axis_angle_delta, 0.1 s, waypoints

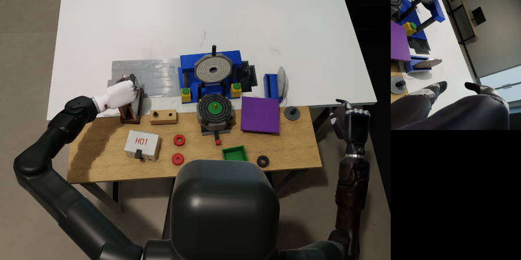R 494 -381 256, 85 46 -26, 42 -30 85, 24, tips -19 85 181, -20 128 190, -27 87 128, -44 92 126, -64 97 121. L 574 289 180, 88 2 -48, 2 -100 1, 5, tips -2 110 161, -3 144 167, 13 111 115, 30 104 112, 46 110 111. Camera -16 42 1180, 40 1 -92, 5 -100 1

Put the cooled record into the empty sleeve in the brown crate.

right position: 0.0 0.0 0.0; rotation: 0.00 -0.42 0.91 0.6; gripper: 3.0; thumb: 0.0 0.1 0.0; index: 0.0 -0.1 0.0
left position: -0.1 -0.1 -1.1; rotation: 0.50 0.58 -0.64 0.3; gripper: 0.0; index: 0.0 0.0 0.0
